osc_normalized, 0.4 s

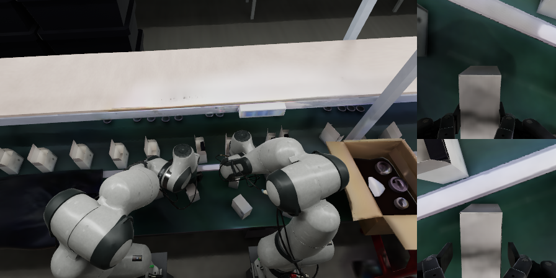R 428 -178 78, -1 0 -100, -34 -94 0, 76. L 344 60 133, 0 0 -100, 38 -92 0, 48. Camera -136 -19 1272, 55 -2 -83, -6 -100 -2

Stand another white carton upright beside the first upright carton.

[0.000, -0.001, -0.003, 0.002, -0.005, 0.000, -0.07, 0.044, -0.059, -0.117, -0.001, 0.003, -0.268, -0.08]
